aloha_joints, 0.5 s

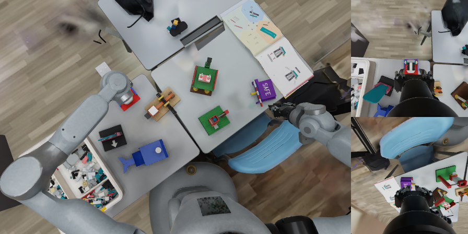R joints 93 20 -150 120 -63 27 -24, 415 -349 148, 40 7 -92, -17 99 0, 23. L joints 148 39 -106 -92 -161 11 -72, 543 294 143, 21 14 -97, 54 -84 0, 67. Camera 257 85 1165, 14 -2 -99, -10 -100 0
[2.582, 0.679, -1.851, -1.602, -2.809, 0.200, -1.264, 0.67, 1.619, 0.346, -2.619, 2.095, -1.104, 0.468, -0.414, 0.23]

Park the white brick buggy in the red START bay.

[2.584, 0.677, -1.850, -1.607, -2.811, 0.200, -1.267, 0.67, 1.619, 0.346, -2.619, 2.095, -1.104, 0.468, -0.414, 0.23]
